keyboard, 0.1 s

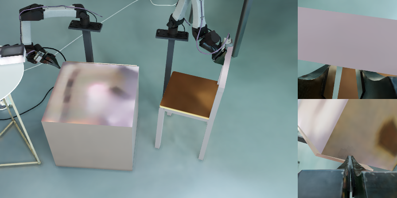R -538 1379 1556, 72 26 -64, -62 65 -44, 0. L 495 1206 1450, 87 48 -13, -15 1 -99, 33. Camera 1802, 3 73 68, 100 -4 0

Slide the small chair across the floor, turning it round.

L> a6 f12 s2 i2 e2 j2 x33
